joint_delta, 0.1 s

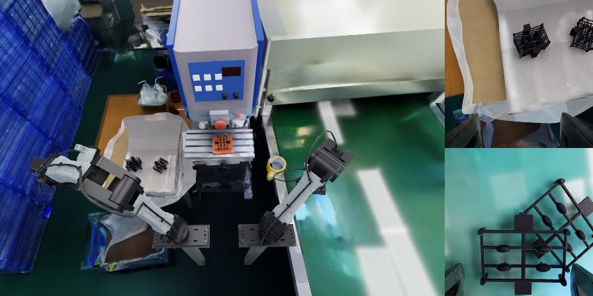R joints -46 131 45 15 0 -38, 243 -412 25, 23 -24 -94, -17 -96 20, 82. L joints 68 109 85 -59 32 76, 222 480 284, 53 -10 -84, -17 -99 1, 60. Camera -180 -4 1106, 52 1 -85, -1 -100 -1

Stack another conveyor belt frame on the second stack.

R496510501532493499501 L500500500500500500501
